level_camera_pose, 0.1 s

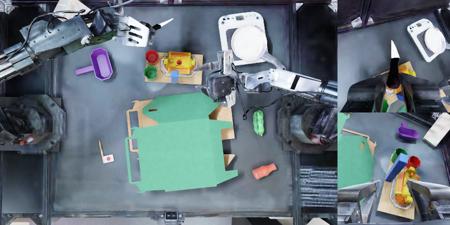R 82 710 131, -79 60 11, -13 -33 93, 41. L -54 645 247, 55 77 31, 81 -41 -42, 13. Camera 852, -1 100 4, 100 1 0
R521677283421560511487467593041 L486661312555577531581459458013

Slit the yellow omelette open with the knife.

R519677273420559509476454586042 L486667314559570540577468444000
